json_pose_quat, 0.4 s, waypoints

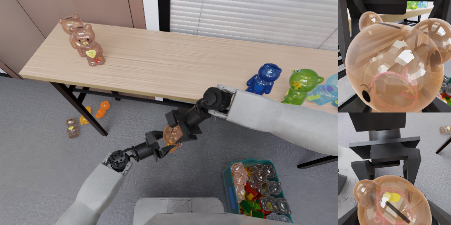R 390 37 735, -21 60 -77, 94 34 1, 75. L 383 45 690, 43 -90 -9, -90 -43 0, 52. Base. Camera 159 58 1321, 48 0 -88, 0 -100 0
{"right": {"position": [0.390, 0.037, 0.735], "rotation": [0.277, -0.538, -0.771, -0.199], "gripper": 0.075}, "left": {"position": [0.383, 0.045, 0.690], "rotation": [0.361, 0.625, -0.394, 0.569], "gripper": 0.052}, "base": [0.000, 0.000, 0.000]}

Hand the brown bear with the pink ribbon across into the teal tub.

{"right": {"gripper": 0.065}, "left": {"rotation": [0.361, 0.626, -0.394, 0.568], "gripper": 0.044}}
